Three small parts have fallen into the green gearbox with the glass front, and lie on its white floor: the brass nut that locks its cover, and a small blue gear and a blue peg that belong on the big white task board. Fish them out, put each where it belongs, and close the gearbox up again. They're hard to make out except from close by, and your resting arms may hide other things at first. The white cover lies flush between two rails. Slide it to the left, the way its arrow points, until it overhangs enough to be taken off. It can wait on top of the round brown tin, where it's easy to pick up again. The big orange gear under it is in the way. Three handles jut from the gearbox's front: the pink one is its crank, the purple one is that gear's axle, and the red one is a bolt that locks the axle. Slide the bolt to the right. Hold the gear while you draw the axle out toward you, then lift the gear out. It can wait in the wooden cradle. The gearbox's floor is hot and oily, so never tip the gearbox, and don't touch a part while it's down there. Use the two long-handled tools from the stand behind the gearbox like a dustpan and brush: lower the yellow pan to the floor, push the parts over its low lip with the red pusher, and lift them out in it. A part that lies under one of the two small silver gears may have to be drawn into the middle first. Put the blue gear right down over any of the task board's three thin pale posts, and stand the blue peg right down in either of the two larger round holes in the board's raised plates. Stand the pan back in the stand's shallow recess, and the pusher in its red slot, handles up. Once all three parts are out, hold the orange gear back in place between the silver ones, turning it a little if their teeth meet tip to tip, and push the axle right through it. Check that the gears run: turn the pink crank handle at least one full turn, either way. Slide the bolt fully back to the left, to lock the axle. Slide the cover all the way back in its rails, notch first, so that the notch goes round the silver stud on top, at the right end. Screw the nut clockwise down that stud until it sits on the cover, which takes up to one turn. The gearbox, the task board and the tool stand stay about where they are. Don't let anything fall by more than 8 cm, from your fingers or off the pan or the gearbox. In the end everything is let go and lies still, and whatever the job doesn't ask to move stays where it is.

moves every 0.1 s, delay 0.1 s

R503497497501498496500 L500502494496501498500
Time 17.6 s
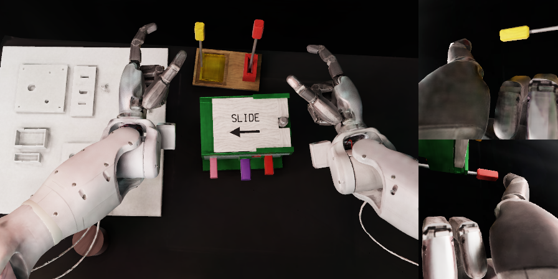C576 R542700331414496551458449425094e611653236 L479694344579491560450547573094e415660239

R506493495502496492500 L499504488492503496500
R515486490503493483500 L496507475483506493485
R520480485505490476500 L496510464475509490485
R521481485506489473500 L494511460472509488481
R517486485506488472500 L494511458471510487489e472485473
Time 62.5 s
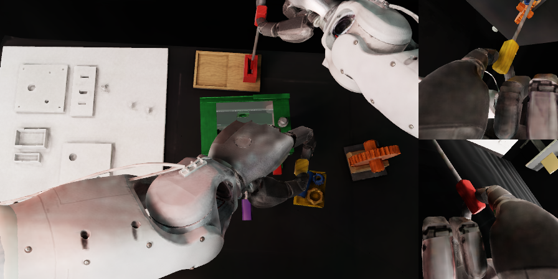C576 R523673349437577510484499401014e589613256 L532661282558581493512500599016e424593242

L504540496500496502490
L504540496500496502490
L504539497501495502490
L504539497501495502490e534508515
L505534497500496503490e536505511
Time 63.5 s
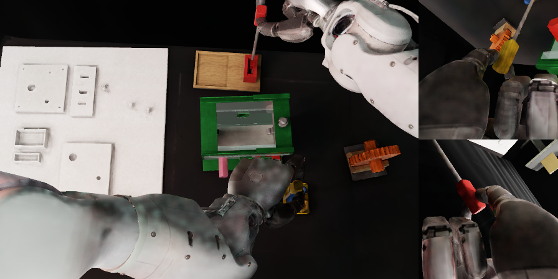C576 R523673349437577510484500401014e589613256 L537694280549587502498500600016e452599254

L502503500
Le506497499
Le504497499
hold
hold
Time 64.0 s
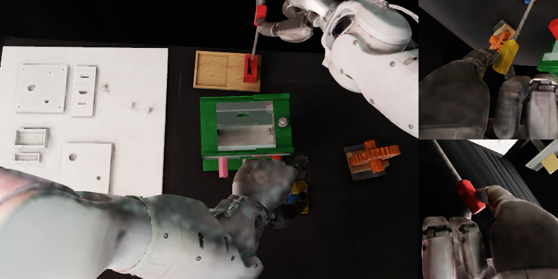C576 R523673349437577510484500401014e589613256 L538695280547588502498499600016e455599254

hold
R501505499
R501510498500500501490
R501516499
R501520500
R500520499
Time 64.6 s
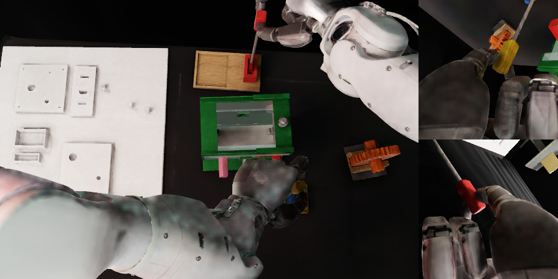C576 R523677349437577510484500401014e589616256 L538695280547588502498499600016e455599254

R500519499
R500515500
R500511500
R500505500500500500528
R500501500500500500528
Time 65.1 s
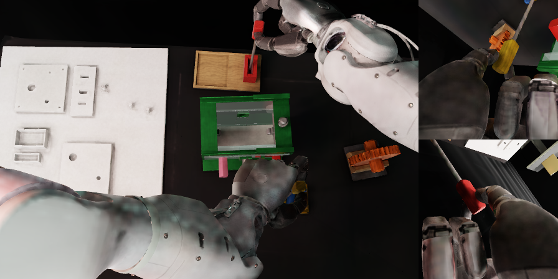C576 R523685349437577510484500401015e587620257 L538695280547588502498499600016e455599254

R500500500500500500521
hold
hold
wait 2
R506494499
R511487498
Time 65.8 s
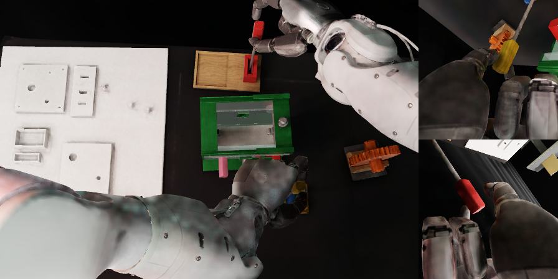C576 R523685348437577510484500401037e588619257 L538695280547588502498499600016e455599254

R520481494
R526477490
R532487478
R533499467
R536506460
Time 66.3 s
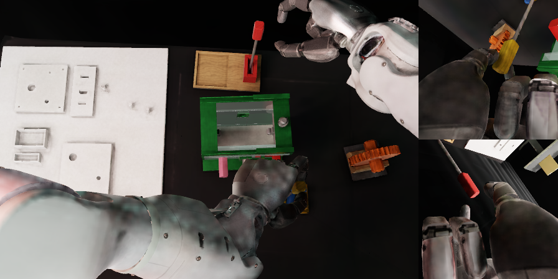C576 R535677341437577510485500401037e600612249 L538695280547588502498499600016e455599254

R538508456
R539509454
R538508454
R537509454501500499500
R535511455501499499500
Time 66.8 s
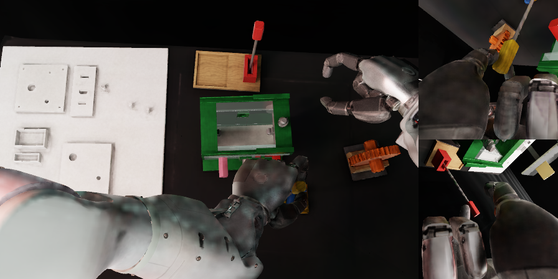C576 R554682316437577510485500401037e619610231 L538695280547588502498499600016e455599254

R524518456501492493496
R515525456501486487500
R502529461502481483493
R492533467502478479494
R486534470502476478492
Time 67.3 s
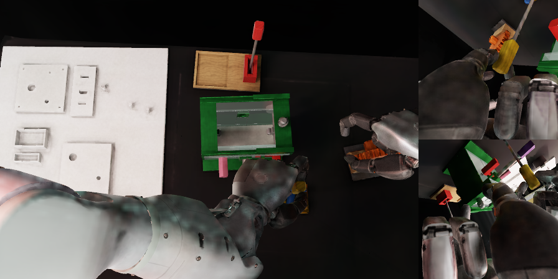C576 R562694295455589499509504401031e626611220 L538695280547588502498499600016e455599254

R486534471502476478495
R487537477501481482500
R487540483501486487500
R488540492501493493500e482516529
R488539499500498498500e485524524
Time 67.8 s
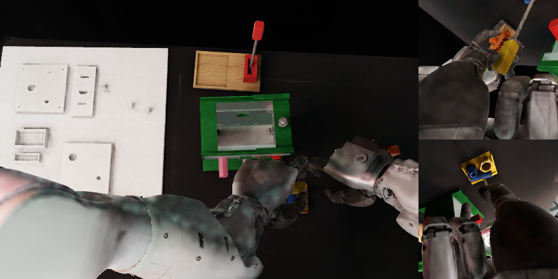C576 R554713284487599492543499410024e617609235 L538695280547588502498499600016e455599254

R491531500
R494522500
R497510500
R499503500
hold
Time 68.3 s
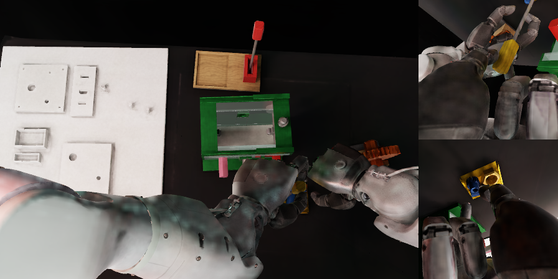C576 R551724284488599492544498410024e612617242 L538695280547588502498499600016e455599254

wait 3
R498505499500502501500
R495510498500504502500
R495514498499505502500
R495516498499505502500
R497514499
